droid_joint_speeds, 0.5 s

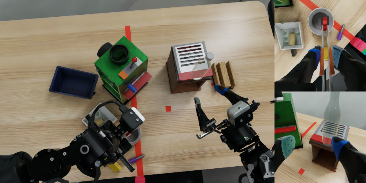R joints -30 33 8 103 25 23 9, 290 -194 218, 90 41 -16, 41 -91 3, 56. L joints -43 -39 73 121 -51 21 80, 200 41 165, 14 -22 -97, -81 -59 1, 16. Camera 149 0 813, 26 -3 -96, -10 -99 0

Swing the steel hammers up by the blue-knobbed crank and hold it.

[0.10, -0.01, 0.01, -0.12, 0.02, -0.01, 0.05, 0.40, 0.00, 0.00, 0.00, 0.00, 0.00, 0.00, 0.00, 1.00]
